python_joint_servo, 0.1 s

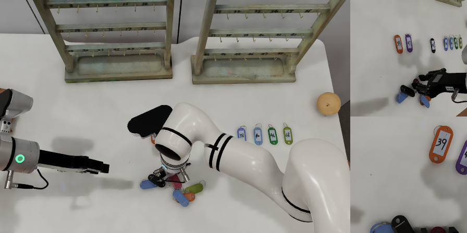R joints 73 117 -143 -47 67 70 34, 322 -28 20, 1 0 -100, 44 -90 0, 31. L joints -28 -72 125 79 -120 -61 2, 298 127 189, -1 -71 -70, -10 -70 71, 31. Camera 151 3 866, 36 -5 -93, -2 -100 4
right.servo_j([1.268, 2.043, -2.488, -0.824, 1.177, 1.218, 0.591])
right.gripper.move(0.031)
left.servo_j([-0.481, -1.250, 2.177, 1.385, -2.095, -1.068, 0.032])
left.gripper.move(0.031)

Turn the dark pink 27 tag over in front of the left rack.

right.servo_j([1.263, 2.061, -2.492, -0.788, 1.174, 1.199, 0.575])
left.gripper.move(0.030)
